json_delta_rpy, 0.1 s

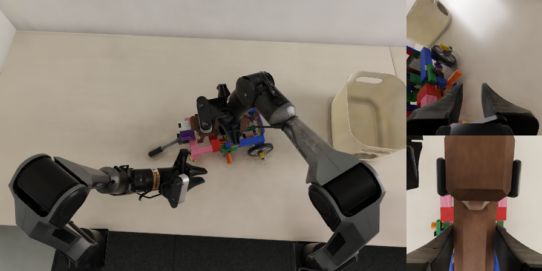R 319 -26 155, 3 28 -96, 96 24 10, 44. L 195 15 79, 25 -84 -49, -72 18 -67, 22. Camera -3 0 878, 37 2 -93, 6 -100 0

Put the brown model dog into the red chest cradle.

{"right": {"position": {"x": -0.1, "y": -0.1, "z": -0.9}, "grip": 0.00}}
